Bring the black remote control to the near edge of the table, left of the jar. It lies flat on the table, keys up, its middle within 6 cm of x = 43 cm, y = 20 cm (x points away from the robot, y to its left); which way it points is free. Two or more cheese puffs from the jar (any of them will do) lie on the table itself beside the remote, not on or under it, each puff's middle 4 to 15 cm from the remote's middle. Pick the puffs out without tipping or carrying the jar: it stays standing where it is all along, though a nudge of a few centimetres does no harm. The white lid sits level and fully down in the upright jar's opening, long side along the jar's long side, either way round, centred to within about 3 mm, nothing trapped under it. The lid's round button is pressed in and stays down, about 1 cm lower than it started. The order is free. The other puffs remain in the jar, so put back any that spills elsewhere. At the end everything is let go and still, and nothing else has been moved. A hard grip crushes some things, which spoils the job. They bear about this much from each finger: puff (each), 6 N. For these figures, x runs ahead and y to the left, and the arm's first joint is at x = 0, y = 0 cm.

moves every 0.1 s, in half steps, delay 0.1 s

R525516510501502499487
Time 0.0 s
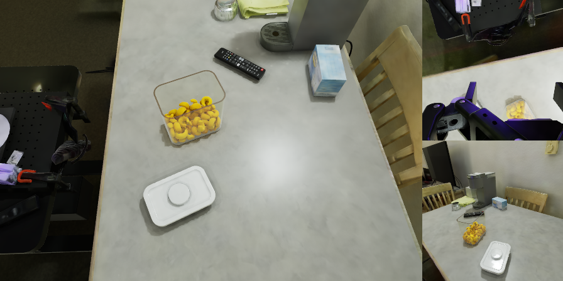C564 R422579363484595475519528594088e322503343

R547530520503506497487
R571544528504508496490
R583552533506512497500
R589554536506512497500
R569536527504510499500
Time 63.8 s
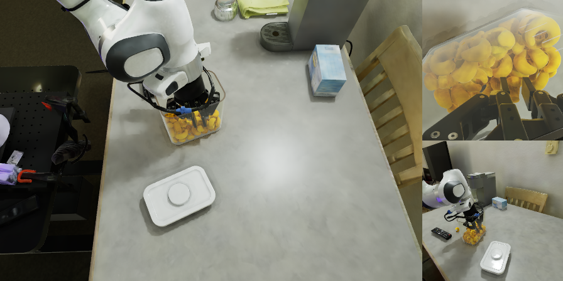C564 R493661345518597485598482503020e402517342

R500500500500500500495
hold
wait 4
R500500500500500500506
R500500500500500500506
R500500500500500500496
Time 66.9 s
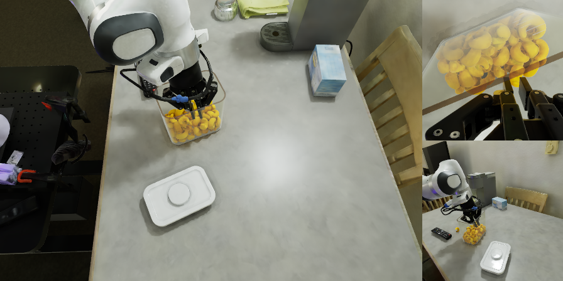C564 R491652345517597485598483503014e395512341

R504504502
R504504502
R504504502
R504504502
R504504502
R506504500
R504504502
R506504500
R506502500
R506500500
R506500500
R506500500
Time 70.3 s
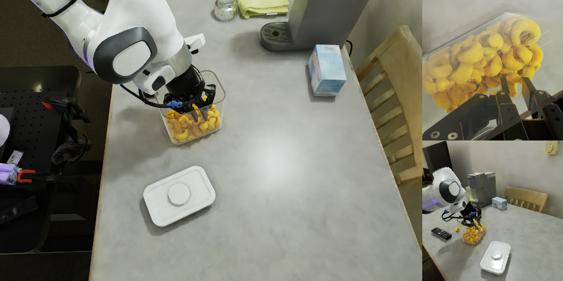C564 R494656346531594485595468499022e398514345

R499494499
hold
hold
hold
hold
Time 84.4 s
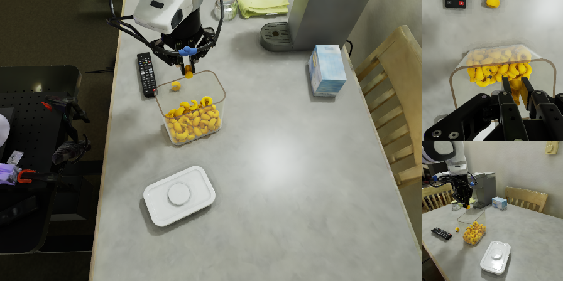C564 R485623361501600501595499531018e380504340

R455508575498486504500
R454526571497490503500
R454540568497494503500
R460552563497496500500
R469566555
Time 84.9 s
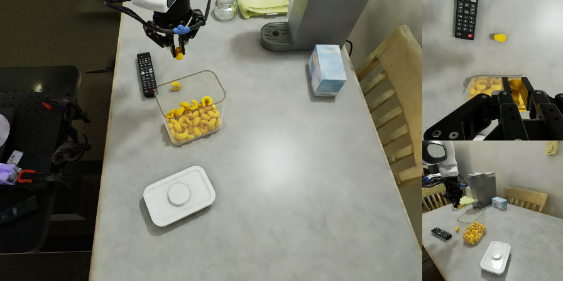C564 R478627376498600502592501539018e381504343

R476578548
R479582540
R481586539
R482586540
R484586542
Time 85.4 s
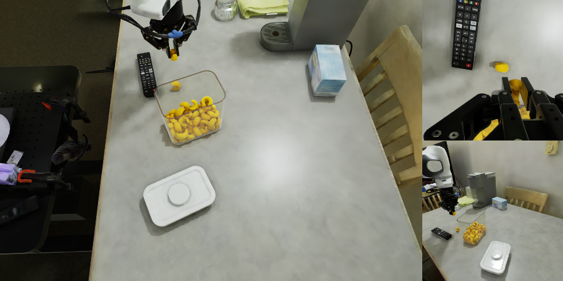C564 R474642387498600502592501540018e387508346

R484588539
R487586533
R492576524
R497568511
R503556503
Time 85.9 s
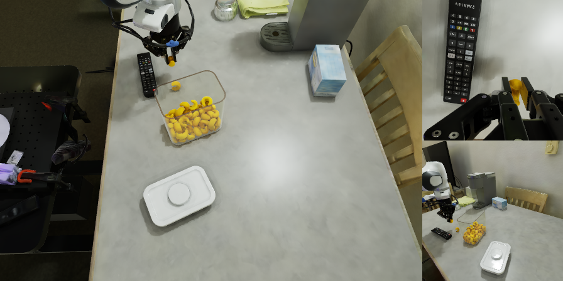C564 R470657395498600502592501540018e396513349

R507548496496502496500
R510536496496500496500
R512530495496500496500
R512524495496500496500
R510522493496500496500
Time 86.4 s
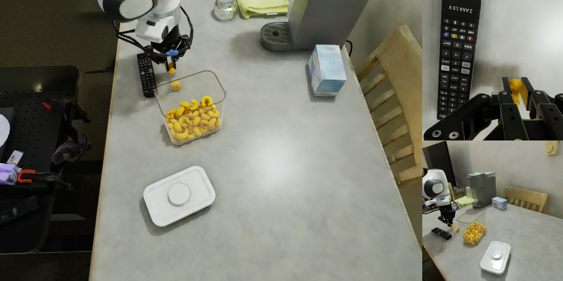C564 R469664395497600502592502539018e400517350

R510522493496500496500
R510522493496500496500
R510522493496500496500
R510516493495500494500
R510510493495500494500
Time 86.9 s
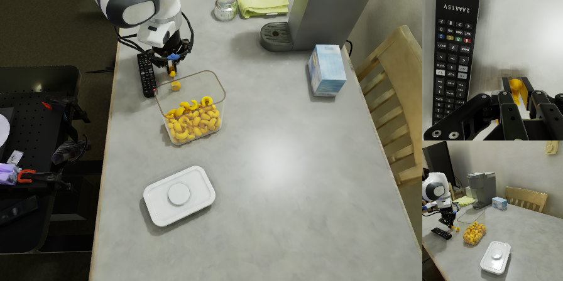C564 R469668395497600502592502539018e402519351

R510504493496500496500
R509502492496500496500
R510500491496502496517
R507502493496502496517
R504502496497500497515
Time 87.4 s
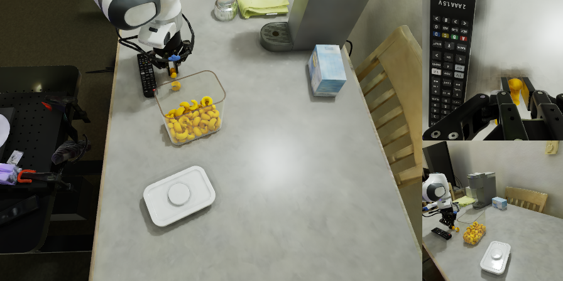C564 R470668394499600500592501539029e403519351

R501502499499500499505
hold
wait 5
R500470500
R499440499
R497398484
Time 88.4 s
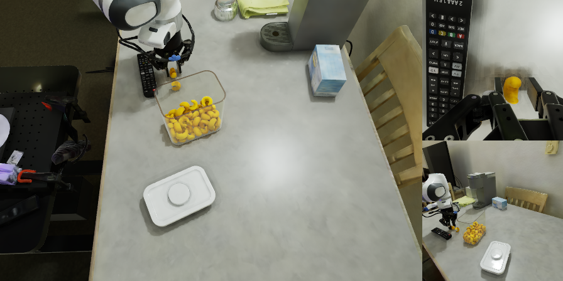C564 R472667395500600500592500539035e401518351

R489364467
R477350435501498504537
R465352407501498504537
R455364384501498504535
R449376377500498506526
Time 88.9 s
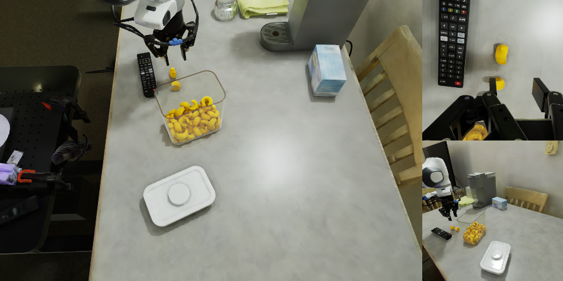C564 R475645385502600500593498538055e389509347

R450390373500496506517
R455400371501496507508
R463424380503494506500
R471444386503494506500
R476462398504494504500
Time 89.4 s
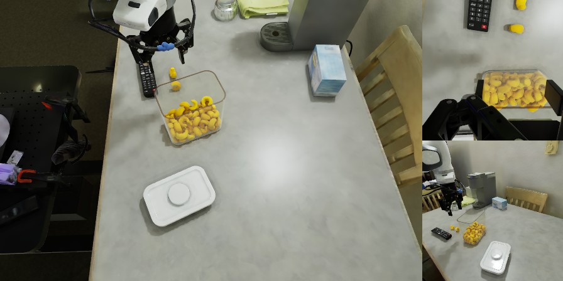C564 R473629362502600499592499538072e375502342

R475476433504496504500
R480486435504496504500
R484490431504496504500
R489492419505494506500
R488492436505496506500
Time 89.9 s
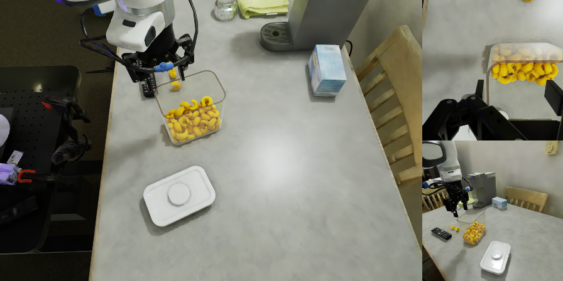C564 R474627347502600498592499539072e372501339

R492492432505496506500
R498494432505494506500
R503494422505494506500
R500494441505494506500
R505498437505496506500
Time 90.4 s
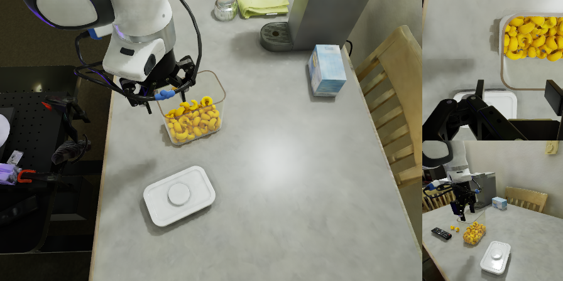C564 R476627332502600498592499540072e372501336

R508502434505494506500
R513504421505494506500
R508504440505494506500
R509514438505496506500
R508524437505496506500
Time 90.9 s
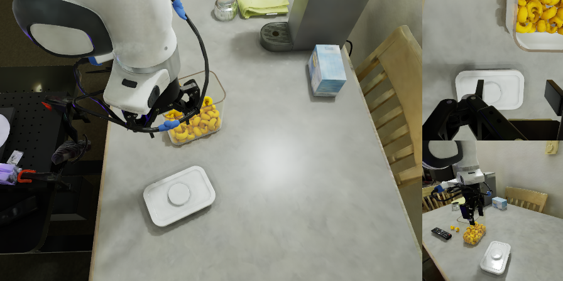C564 R478628319502600498592499540072e376502333

R508532434505494506500
R508548431507494505500
R511562434505494503500
R512564444506496500500
R510570454506496500500
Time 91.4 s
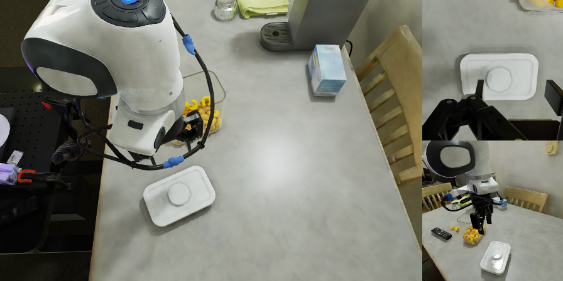C564 R479636307500600498591501541072e382505330

R509568462506496500500
R509562468506496500500
R509550474506496500500
R507542478
R507532481
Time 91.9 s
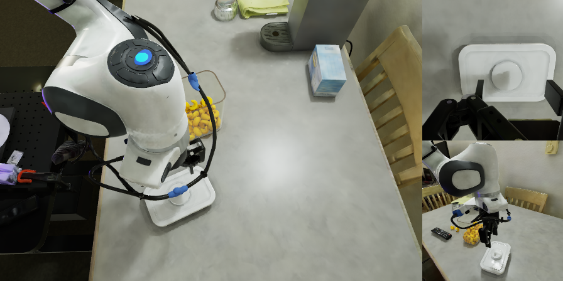C564 R479647300499600498591501541072e390509326

R505526485
R505522488
R505518490
R505518490
R503518489
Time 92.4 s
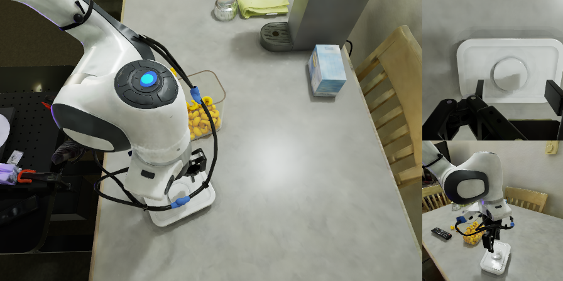C564 R480651298499600498591501542072e393512324

R503518489
R503512492
R502508496
hold
hold
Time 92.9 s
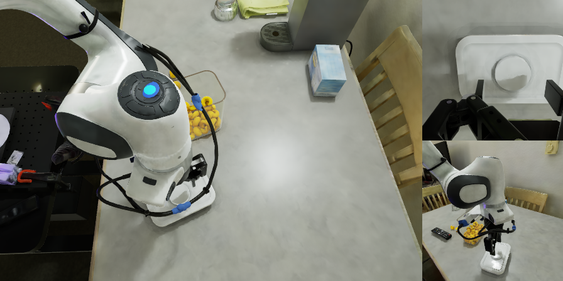C564 R480654296499600498591501542072e395513324

hold
hold
hold
hold
R501500504
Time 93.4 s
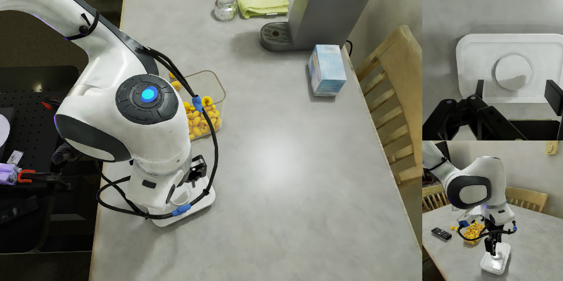C564 R480653296500600500591500543072e395513323

R503500506
R503500506
hold
hold
hold
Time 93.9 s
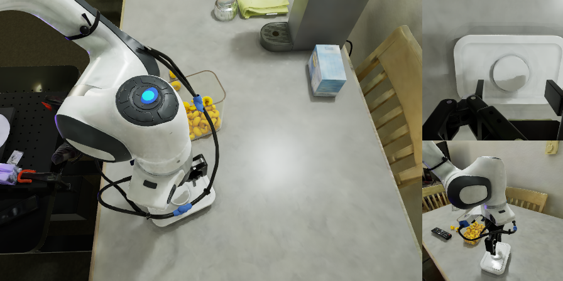C564 R481654296500600501590500543072e395514323

hold
R499516501
R499530501
R500540503
R503534500
R506530500
R506524500
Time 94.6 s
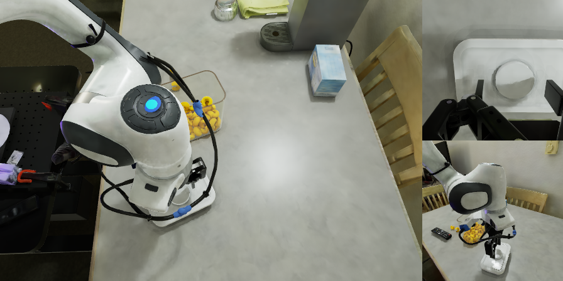C564 R480659297499600501590501543072e397515322

R506522500
R506520500
R507520502
R507520502
R507518502500498497500
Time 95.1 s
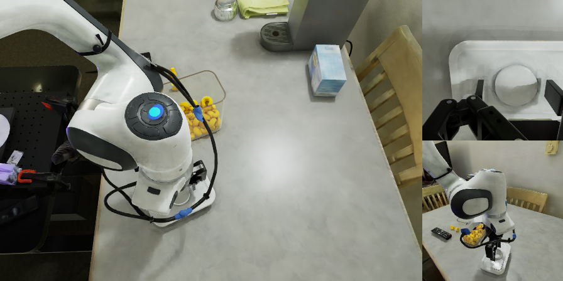C564 R480662297499600501590501543072e400517321

R506514500
R506508500
R504502499
hold
hold
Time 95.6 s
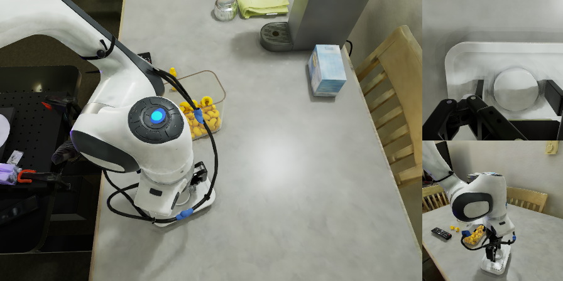C564 R480664297499600502590500543072e401518321

hold
hold
hold
hold
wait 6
R497500500500500500460
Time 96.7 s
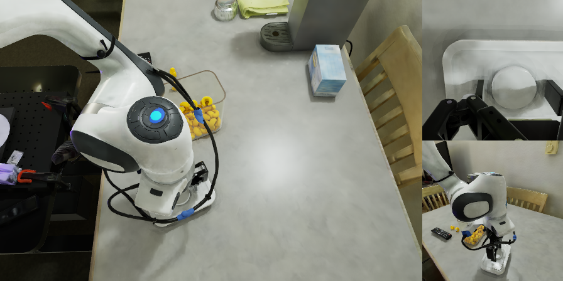C564 R481664297500600502590499544072e401518321

R497500500500500500460
R499500501500500500460
R497504503500500500460
R497508505500500500460
R497510505500500500460
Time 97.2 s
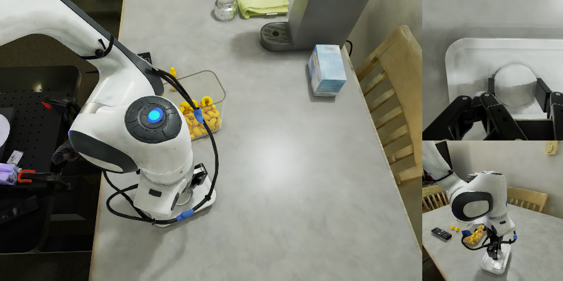C564 R481663296500600501590499544049e400518321

R497480505499500501460
R497452505499500501460
R497408505
R496364504
R490332504
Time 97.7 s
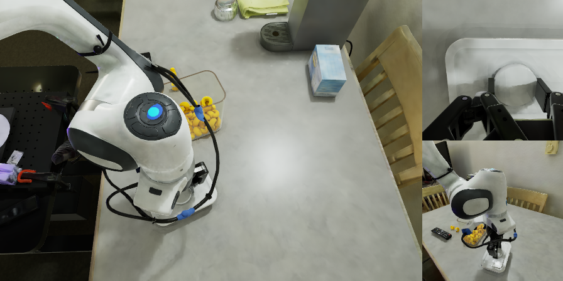C564 R482658296501600501590499544049e397515322

R487316504
R486360505
R484366509
R485368511
R491378541
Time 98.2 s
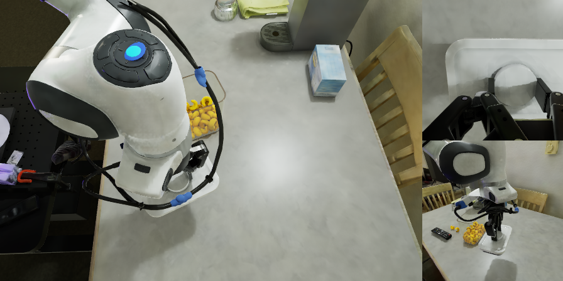C564 R481633296501600500590499544049e384506327

R499382568500504503490
R502414592
R505444605500506503490
R502470592500508503490
R499484586500508506490
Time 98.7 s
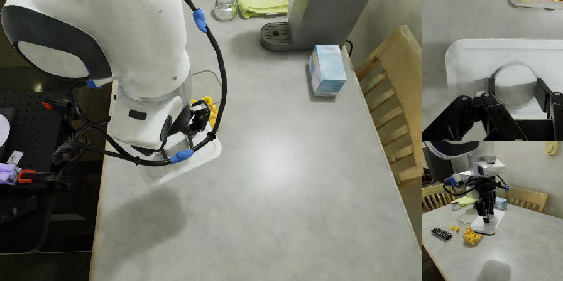C564 R484620311502600501589498545049e377503331

R498488585498508504490
R497486575498508504490
R500486581498508504490
R500486584497508503490
R500486575497508503490
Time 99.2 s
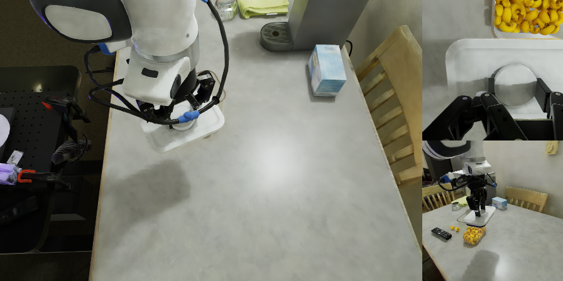C564 R485621326501600502590498543049e378503334

R501488577497508503490
R500488569497508503490
R502488562497508503490
R503490551497508503490
R505490541497508503490
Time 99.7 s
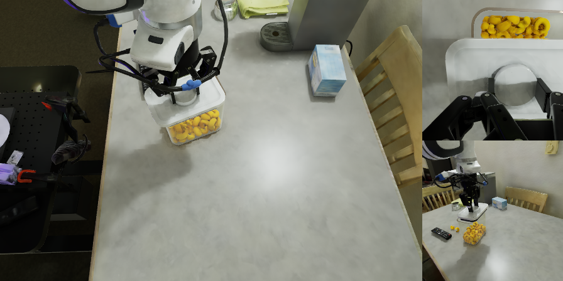C564 R486621340501600502591498542049e378503336

R505490533496506504490
R507490526496506504490
R507490523496506501490
R510488520496506501490
R512488519496506501490
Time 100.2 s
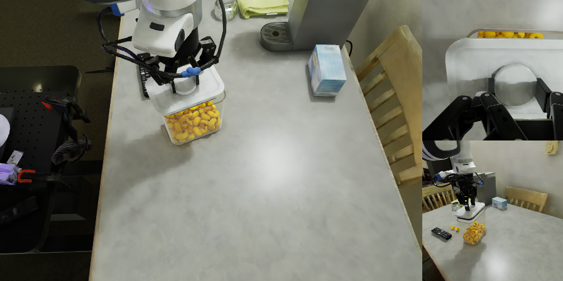C564 R485621346501600503591498541049e378503337

R512488519496506501490
R513488518496506501490
R513488512496504501490
R514488506494504503490
R513488502494504503490
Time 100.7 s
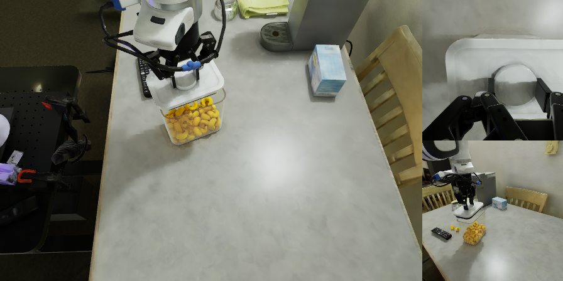C564 R485622349501600503591498541049e378503338

R510486499494504503490
R510486499494504503490
R509486498494504503490
R506488497494504503490
R504492496
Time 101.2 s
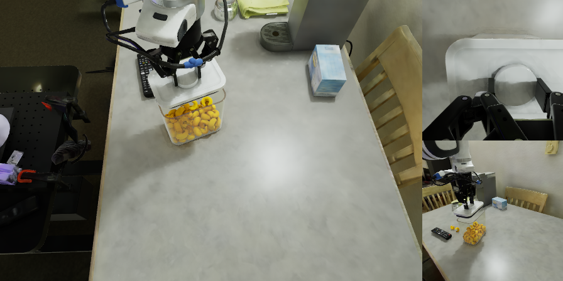C564 R487620349500600502592499540049e379503338

R502496496
R500500494
R499502496
hold
hold
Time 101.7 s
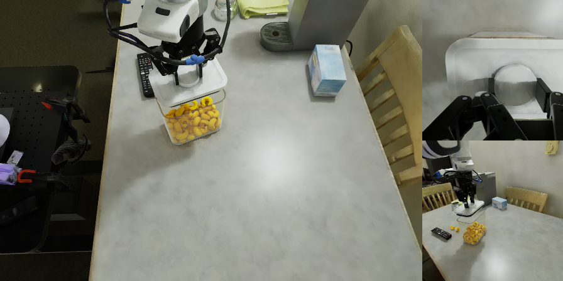C564 R487620349500600500592500539049e380504338

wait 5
R500514497
R500530497501498499490
R500542497
R502552496
R503554497
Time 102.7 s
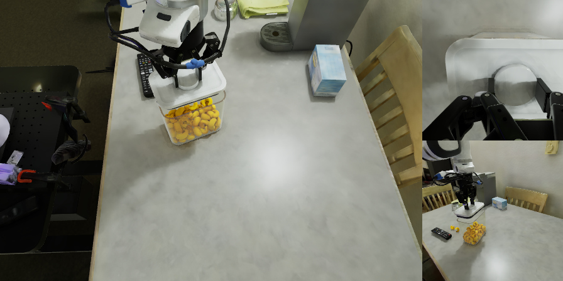C564 R486624349498600500592501539049e381504338

R503550497
R504544499
R504538499
R503528500
R501518499
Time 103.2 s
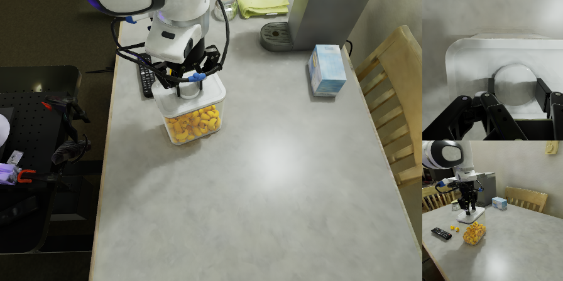C564 R487631348498600501592501539049e385506338

R500512500
R499512499
R499514499500498497523
R499514499500498497523
R499514499500498497523
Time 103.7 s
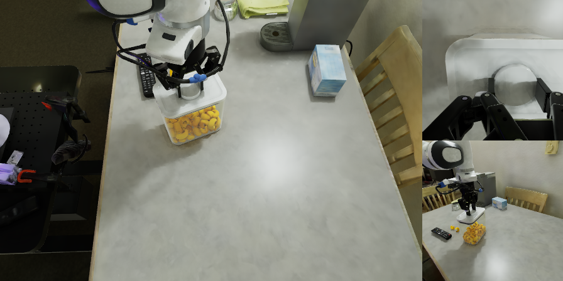C564 R487631348499600501592501539056e385506338

R497510500500498497517
R500488500500498497508
R500468500
R500452500
R497438500
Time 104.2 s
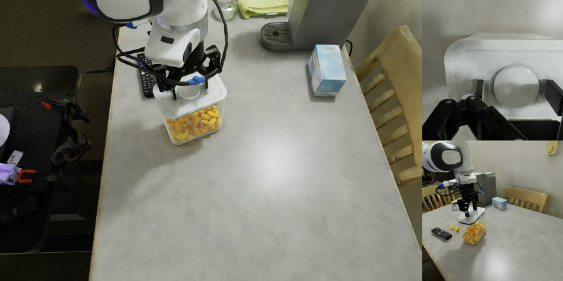C564 R487631348501600501592499540072e385506338

R494446500500500503460
R492458500501500504460
R491472502501500504460
R491480502501500504460
R491484502503500506460
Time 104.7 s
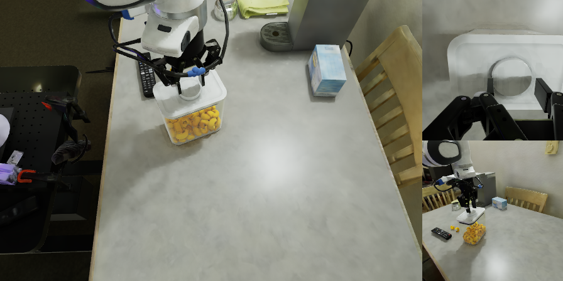C564 R488626348502600500592498540042e382505338

R491484502503500506460
R494484503501500504468
R497486503503500503477
R498492504501500501487
R498498504
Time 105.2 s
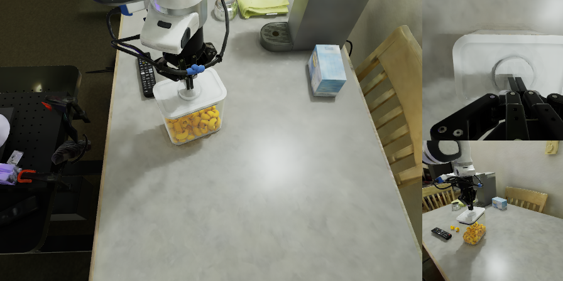C564 R487624348500600500592500540000e382504338

hold
R500504503
R500504503
R501504501
R501504501
hold
R501504501
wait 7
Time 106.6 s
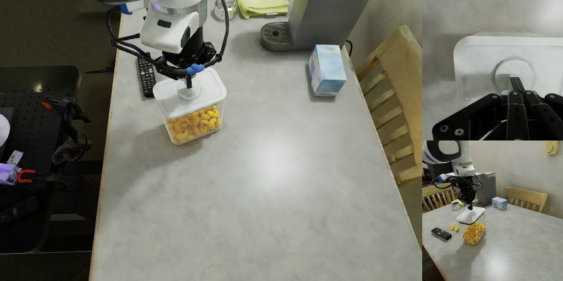C564 R487625348499600500592500540000e382505338

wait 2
R503504500
R503510503
R503514503
R504520504
R505522503
R505520503
R504520502
R503520500
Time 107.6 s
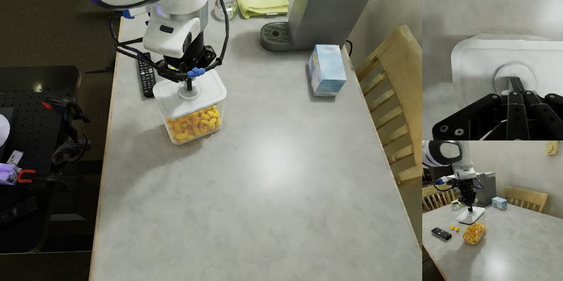C564 R487628349499600501591501540000e383505338

R503520500
R503526500
R503530500
R501536499
R500538500
R500540500
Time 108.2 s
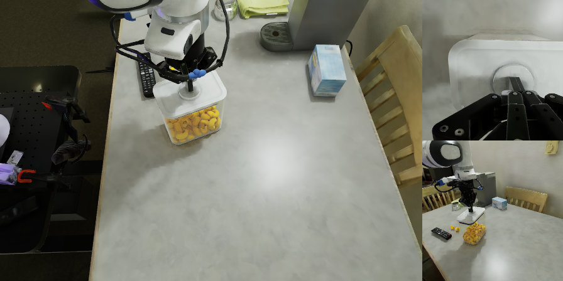C564 R487629349499600501591500540000e384506338

R499542499
R499542499
R499542499
R497540497
R497538497
